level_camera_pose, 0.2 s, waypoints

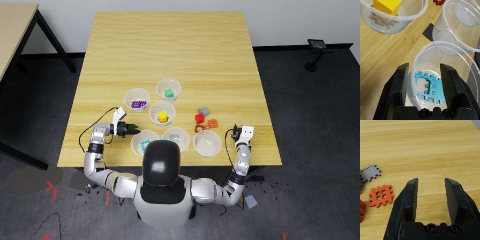R 304 896 437, 9 27 96, 99 1 -10, 29. L -198 906 421, 83 51 23, 46 -40 -79, 36. Camera 1028, 1 89 46, 100 -1 0
R576724359509527596599501490029 L451727355583551523546460421036

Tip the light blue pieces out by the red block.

R576724359509527596599501490030 L454732356583551523546460421036
